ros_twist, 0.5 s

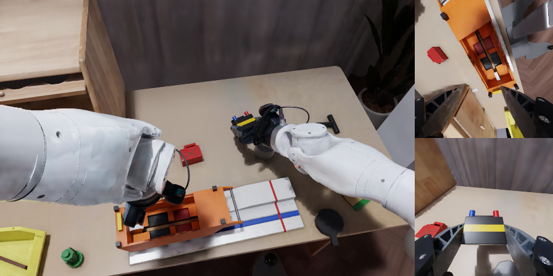R 591 -192 82, 72 42 -55, 41 -90 -16, 62. L 361 93 178, 17 13 -98, -92 38 -11, 71. Camera 88 -12 817, 54 -8 -84, -14 -99 0

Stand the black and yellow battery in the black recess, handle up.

right_twist: {linear: {x: -0.059, y: 0.065, z: 0.051}, angular: {x: 0.28, y: -0.20, z: 0.25}}
right_gripper: {position: 0.021}
left_twist: {linear: {x: 0.020, y: -0.023, z: 0.044}, angular: {x: -0.08, y: -0.09, z: -0.44}}
left_gripper: {position: 0.072}
